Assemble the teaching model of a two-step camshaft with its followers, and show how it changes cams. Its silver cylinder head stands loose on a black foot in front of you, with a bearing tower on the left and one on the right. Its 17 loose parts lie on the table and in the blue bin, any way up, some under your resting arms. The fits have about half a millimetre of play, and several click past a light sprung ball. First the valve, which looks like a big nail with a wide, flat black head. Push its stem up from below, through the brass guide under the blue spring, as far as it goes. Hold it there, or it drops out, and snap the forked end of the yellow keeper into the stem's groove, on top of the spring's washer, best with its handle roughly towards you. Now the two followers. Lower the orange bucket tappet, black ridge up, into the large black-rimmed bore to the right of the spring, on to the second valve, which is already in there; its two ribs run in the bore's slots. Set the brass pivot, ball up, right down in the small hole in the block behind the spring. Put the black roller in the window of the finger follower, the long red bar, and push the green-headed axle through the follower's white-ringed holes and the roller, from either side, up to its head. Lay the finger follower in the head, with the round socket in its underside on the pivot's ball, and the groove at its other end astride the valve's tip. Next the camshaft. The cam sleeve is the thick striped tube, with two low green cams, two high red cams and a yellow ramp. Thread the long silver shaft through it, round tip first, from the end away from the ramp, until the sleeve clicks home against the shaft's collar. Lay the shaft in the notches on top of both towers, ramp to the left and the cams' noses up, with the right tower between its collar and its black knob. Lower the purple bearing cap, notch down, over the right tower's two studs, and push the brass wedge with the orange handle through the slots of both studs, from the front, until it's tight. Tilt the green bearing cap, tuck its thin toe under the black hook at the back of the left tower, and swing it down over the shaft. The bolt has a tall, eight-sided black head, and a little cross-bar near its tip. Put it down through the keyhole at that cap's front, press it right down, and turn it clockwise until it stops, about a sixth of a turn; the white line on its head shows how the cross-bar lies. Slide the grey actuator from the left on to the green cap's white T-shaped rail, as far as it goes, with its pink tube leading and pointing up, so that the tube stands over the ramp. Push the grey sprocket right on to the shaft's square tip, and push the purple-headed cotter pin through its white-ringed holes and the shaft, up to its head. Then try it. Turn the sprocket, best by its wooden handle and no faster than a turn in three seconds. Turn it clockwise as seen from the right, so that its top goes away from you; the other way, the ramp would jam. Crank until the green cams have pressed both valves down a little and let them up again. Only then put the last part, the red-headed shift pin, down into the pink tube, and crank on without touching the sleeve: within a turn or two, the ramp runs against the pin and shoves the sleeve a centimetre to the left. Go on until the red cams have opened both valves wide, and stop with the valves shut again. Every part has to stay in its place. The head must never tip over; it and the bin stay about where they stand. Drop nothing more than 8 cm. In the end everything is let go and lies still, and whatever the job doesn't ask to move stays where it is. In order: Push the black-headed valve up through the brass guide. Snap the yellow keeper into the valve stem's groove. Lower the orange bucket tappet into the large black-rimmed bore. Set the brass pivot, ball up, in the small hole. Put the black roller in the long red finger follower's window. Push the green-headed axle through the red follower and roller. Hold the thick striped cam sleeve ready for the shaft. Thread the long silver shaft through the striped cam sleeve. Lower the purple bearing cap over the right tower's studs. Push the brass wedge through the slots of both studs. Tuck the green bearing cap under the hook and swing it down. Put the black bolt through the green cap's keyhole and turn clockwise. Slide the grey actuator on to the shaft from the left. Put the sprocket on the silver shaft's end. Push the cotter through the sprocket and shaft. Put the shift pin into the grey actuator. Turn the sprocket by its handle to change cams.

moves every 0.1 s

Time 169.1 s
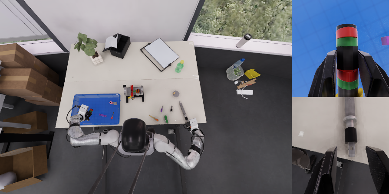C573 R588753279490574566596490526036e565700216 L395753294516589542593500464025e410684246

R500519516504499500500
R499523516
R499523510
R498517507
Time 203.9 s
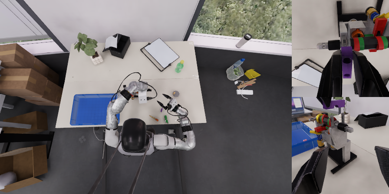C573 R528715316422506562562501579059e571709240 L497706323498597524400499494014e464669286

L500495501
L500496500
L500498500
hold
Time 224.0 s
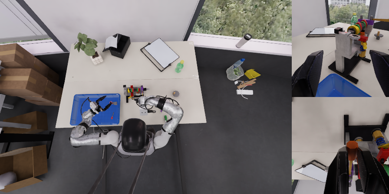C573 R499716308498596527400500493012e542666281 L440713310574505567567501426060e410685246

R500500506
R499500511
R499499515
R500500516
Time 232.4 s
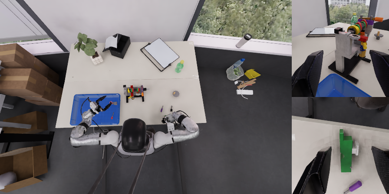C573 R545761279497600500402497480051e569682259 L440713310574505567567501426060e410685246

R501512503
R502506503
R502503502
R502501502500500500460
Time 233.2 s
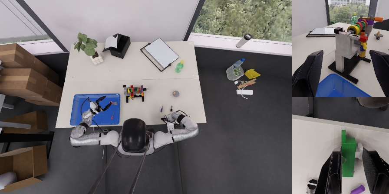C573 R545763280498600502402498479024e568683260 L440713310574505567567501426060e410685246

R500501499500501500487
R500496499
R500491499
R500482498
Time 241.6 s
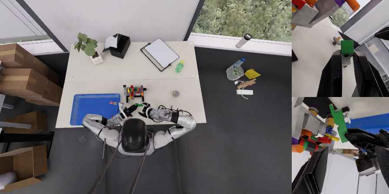C573 R493716296441571538455510411059e562673267 L489725303581505559542425449014e417700273

R474452494466516538500 L512488495512509501490
R480450503465520538500 L522477489525519503490
R485452508464522536500 L529470485534526504490
R495457517463524534500 L532467480541530507490e506489509
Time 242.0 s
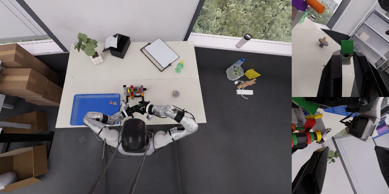C573 R487699297421553530444455431059e564673264 L496718299592494539529444422014e419698276

R502463522461524532500 L531469478542530509490e507487509
R511471528459525530500 L527469479544529512490
R516477529459525529500 L525468481545528514490
R523485531458524528500 L520471484544525517490
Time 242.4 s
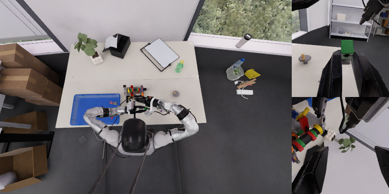C573 R490690305414540533451417472059e565675262 L505708292600495504504487401014e422692279

R527491530457523528500e506512497 L516472488543523518490
R531499529456521528500e506513497 L510472497543519521490
R532501526457520528500 L506471504544517522490
R532502523460518529500 L499471515543513525490e511469495
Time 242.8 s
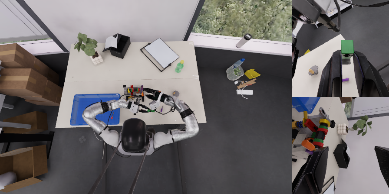C573 R503691317414530541485408536059e567679261 L509698287593529479468541414014e426677279

R534511521458518530500 L494472522543510526490e512473495
R535519515458517531500 L486475531543508527490
R536521511459517532500 L480477535544507528490
R535526503461517534500 L469487541542505530490
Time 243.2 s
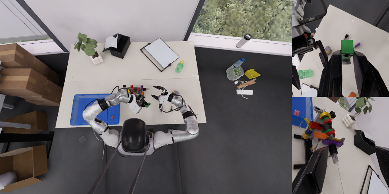C573 R516700322415522547526440575059e569682258 L504692296574567493440561448014e431668277

R535529497462517535500 L462494544541504532490
R529530488467516534500 L454504544537504534490
R523528483471515532500 L448511543535504536490
R515520484480512524500 L444518538530504537490
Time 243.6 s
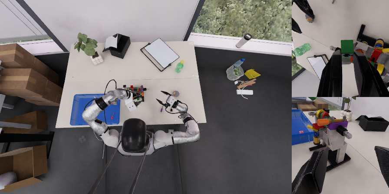C573 R527712318419511558557488581059e570685254 L488696309541588523414545479014e432665276

R510513487487509518500 L441520535527504537490
R504505493494504510500 L446521529521504534490e493506499
R502500497497502505500 L451520525517503531490e494506500
R499498498 L465513518512502522490
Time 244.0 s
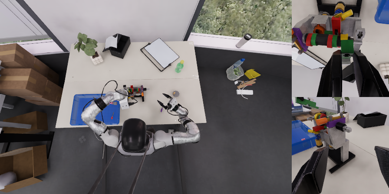C573 R529715316422507562562500578059e570685253 L470705318506590543401511491014e430667275

R499499498 L476506514509502515490
R499500498 L488502509505500508490
R499500499 L495498506503499503490
L499496504
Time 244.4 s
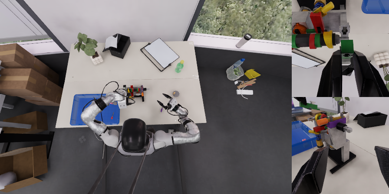C573 R528715316422507562562501578059e570685253 L466708320497588547400501493014e429667275

L500495503
L501495503
L501495503
L501495503
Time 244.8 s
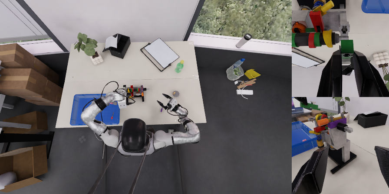C573 R528715316422507562562502578059e570685253 L465707321497588548400501492014e429667275

L501496502
L501497501
L501497500
L501498500
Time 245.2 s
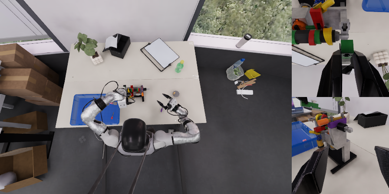C573 R528715316422507562562502578059e570685253 L466707321498587548400502492014e429667275

hold
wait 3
L500504499
L500508499
L501512499
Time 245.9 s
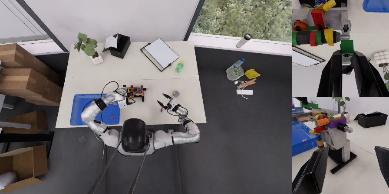C573 R528715316422507562562502578059e570685253 L466708321498587549400502492014e429667275

L499513500
L498514500
L498514500
L498513502501500501490
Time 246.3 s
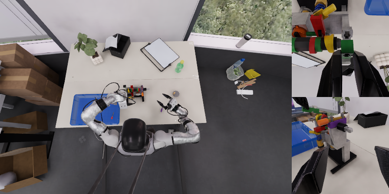C573 R528715316422507562562502578059e570685253 L466711321498587549400502493014e429668276

L498511505502500501490
L498508504
L498505502
L499504500
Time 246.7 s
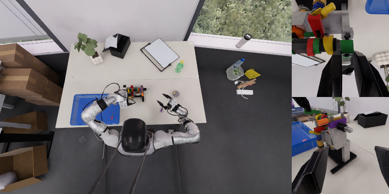C573 R528715316422507562562502578059e570685253 L466713322498586551400502493014e429669276

L498504500
L498504500
L499503500
L499501499
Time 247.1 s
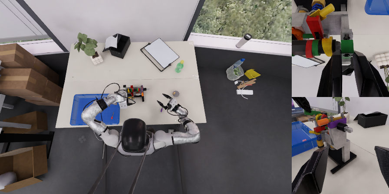C573 R528715316422507562562502578059e570685253 L466714322498586550400501493014e429669276

hold
hold
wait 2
L499500501
L499499502
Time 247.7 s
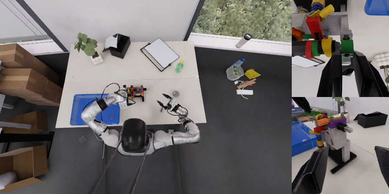C573 R528715316422507562562502578059e570685253 L466714322498586550400501493014e429669276

L499499502
hold
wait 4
L500501501501499500490
hold
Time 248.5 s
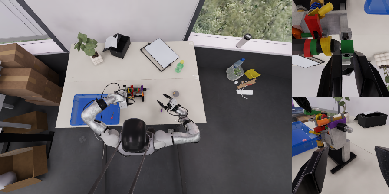C573 R528715316422507562562502578059e570685253 L465713322497586550400501492014e429669276

L500501501502500500490
L500502501502500500490
L500502502504500500490
L500502503505500500490
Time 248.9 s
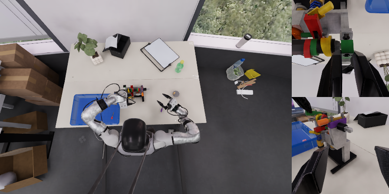C573 R528715316422507562562502578059e570685253 L466714323497585553400502492014e428669276

L500501503504500500490
hold
hold
hold
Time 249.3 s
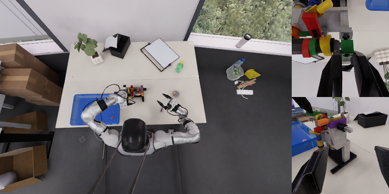C573 R528715316422507562562502578059e570685253 L465714323497583555400501492014e428670276

hold
L500501500502500500490
L500501501503500500490
L500502501504500500490
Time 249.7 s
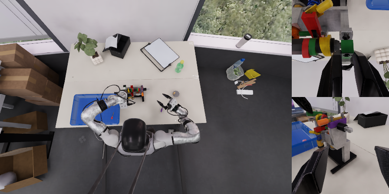C573 R528715316422507562562502578059e570685253 L465715324497582557400502492014e428670276

L500502501505500500490
L500502501506500500490
L500502500506500500490
L500502500506500501490
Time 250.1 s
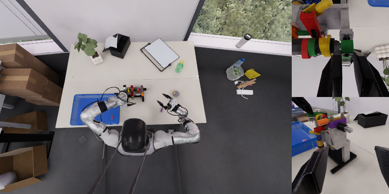C573 R528715316422507562562502578059e570685253 L465716324497578562400502492014e427671276

L500503500506500501490
L500503500507500501490
L500503500507500501490
L500503499506500501490
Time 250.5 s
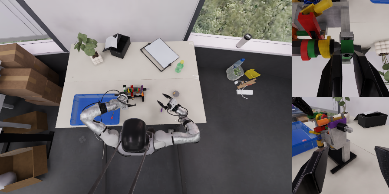C573 R528715316422507562562502578059e570685253 L465717324496573568400502492014e426672276

L500503499506500501490
L500502499504501500490
hold
hold
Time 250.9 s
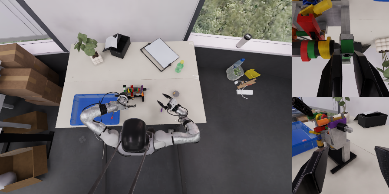C573 R528715316422507562562502578059e570685253 L465717324497570571400503493014e425672275

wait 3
L500500500
hold
L500499500500500500519
L501500500500500499519
L500499500500499500515
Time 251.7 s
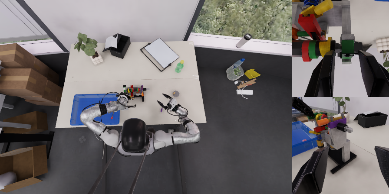C573 R528715316422507562562502578059e570685253 L466717324497570571400503494030e425672275

hold
hold
hold
hold
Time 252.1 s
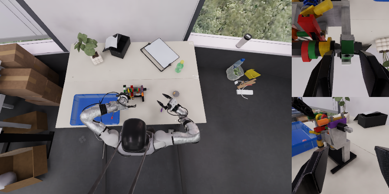C573 R528715316422507562562502578059e570685253 L466717324497570571400502493031e425672276

hold
hold
hold
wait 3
R492497493503494497484 L500498497
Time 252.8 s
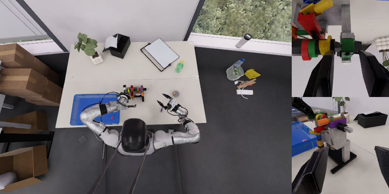C573 R528715316422507562562501578056e570685253 L466717324496570572400502493031e425672275

R483495487506488494484 L500496494
R470495472513475487491 L500492488
R461497460517467483500 L500489484
R463504452521462478500 L501486481498500500529
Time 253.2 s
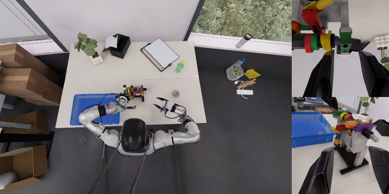C573 R518713306409512539536481591043e570684253 L466712320496569573400503492037e424671273

R468511448523461476500 L501486480498500500529
R480520450524462474500 L494487487494497492517
R489527453524463472500 L486488494491494483500
R501534462523466471500 L478491503486488469500
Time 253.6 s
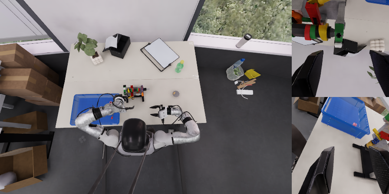C573 R511719290407537503483452586043e570684254 L462707317501573568402515485060e420671267

R509538469523469471500 L475493508483486460500
R519540479522473471500 L474495510481484454500
R524540487523476472500 L475496508481484453500
R531539498522479472500 L478498505481483453500
